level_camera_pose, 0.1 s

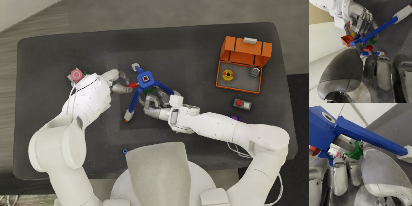R -32 1416 420, -37 2 93, 93 -5 37, 37, tips -50 -75 197, -47 -119 196, -23 -77 97, -4 -81 91, 15 -88 82. L -93 1332 398, 64 75 -15, -41 50 77, 14, tips -41 86 194, -40 109 194, -21 75 100, -1 76 94, 18 83 84. Camera 1538, 0 97 24, 100 0 0
R492854355463502593593495537037t500500500i500500500m500500500r500500500l500500500 L477833350564575485459550577014t500500500i500500500m500500500r500500500l500500500

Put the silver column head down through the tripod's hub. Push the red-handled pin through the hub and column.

R492854355463502593593495537023 L477833350564575485459550577000
